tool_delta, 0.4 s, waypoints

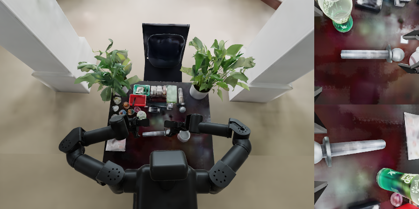R 82 1237 245, -54 84 5, 10 1 99, 79. L -129 1132 231, 26 97 1, 5 0 -100, 107. Camera 1339, 0 94 35, 100 0 0

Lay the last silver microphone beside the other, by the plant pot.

R506490500506501489501 L500501500500500500501
